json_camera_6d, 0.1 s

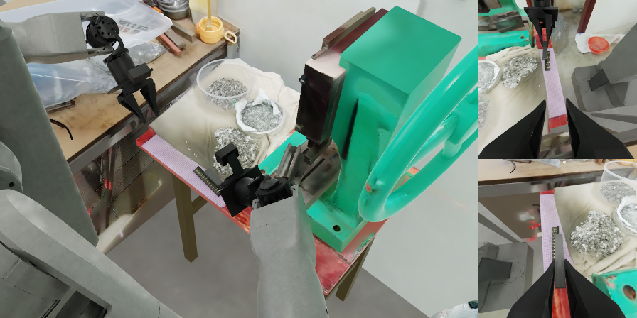R -31 59 1162, -50 -8 86, 76 -51 40, 16. L -207 -101 1199, 47 87 16, -78 49 -39, 33. Camera 1004, 1 -60 -80
{"right": {"position": [-0.031, 0.059, 1.162], "rotation": [-0.408, -0.855, -0.321, 0.761, -0.513, 0.397], "gripper": 0.016}, "left": {"position": [-0.207, -0.101, 1.199], "rotation": [0.417, -0.059, -0.907, -0.779, 0.491, -0.390], "gripper": 0.033}}

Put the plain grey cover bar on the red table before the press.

{"right": {"position": [-0.033, 0.061, 1.162], "rotation": [-0.403, -0.856, -0.324, 0.758, -0.510, 0.407], "gripper": 0.010}, "left": {"position": [-0.207, -0.101, 1.200], "rotation": [0.417, -0.058, -0.907, -0.779, 0.491, -0.390], "gripper": 0.034}}
